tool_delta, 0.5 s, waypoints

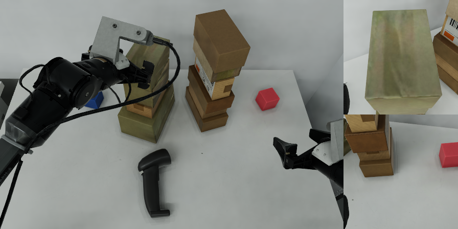R 290 542 297, -28 54 79, 95 8 29, 94. L -80 457 434, 29 60 75, 93 0 -36, 94. Camera 779, 2 83 55, 100 -3 0

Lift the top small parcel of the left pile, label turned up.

R526447517510498543500 L504498565499502499500
